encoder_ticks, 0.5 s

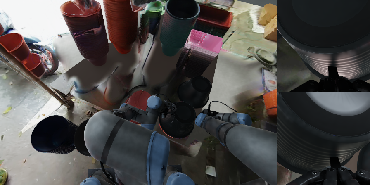R joints -124 -112 -130 -22 118 -113, 378 -469 183, 34 35 -88, 93 -24 26, 0. L joints -115 -121 -121 -9 68 78, 435 -250 184, 13 -46 -88, -94 23 -26, 0. Camera 126 -4 1070, 47 -4 -88, -4 -100 2
632,769,565,1796,3393,761,0,743,672,677,1948,2827,2932,0

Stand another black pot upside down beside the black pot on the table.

641,876,602,1650,3398,763,0,744,768,701,1825,2824,2932,0
